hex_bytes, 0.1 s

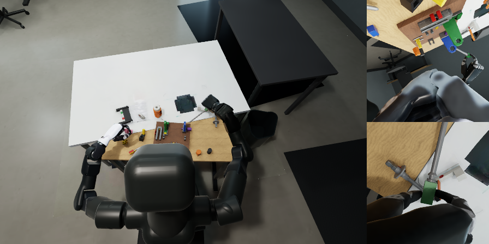R 168 972 618, 9 99 14, -72 -3 70, 17, tips -22 108 163, -23 147 180, -27 98 112, -46 102 113, -63 103 107. L -289 967 448, 93 37 0, 15 -40 90, 0, tips 47 118 156, 48 146 158, 42 111 102, 62 113 95, 77 117 89. Camera 1125, 1 88 47, 100 -2 0

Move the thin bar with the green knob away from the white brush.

8D77718DC80B8F1784FFF800800800800800800800800800800800800800800800800800800800800800FFF800800800800800800800800800800800800800800800
